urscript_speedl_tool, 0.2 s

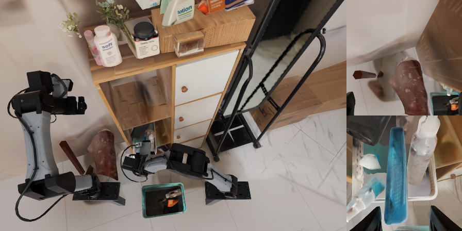R -137 1036 332, -7 76 64, 100 2 8, 47. L -404 685 416, -2 88 48, 100 0 3, 98. Camera 1548, 1 88 48, 100 -1 0

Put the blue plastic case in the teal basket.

speedl(in_tool([0.029, -0.002, 0.083, -0.10, -0.26, 0.02]), a=5) # right
rq_move(134) # right
speedl(in_tool([0.000, 0.000, 0.000, 0.00, 0.00, 0.00]), a=5) # left
rq_move(0) # left
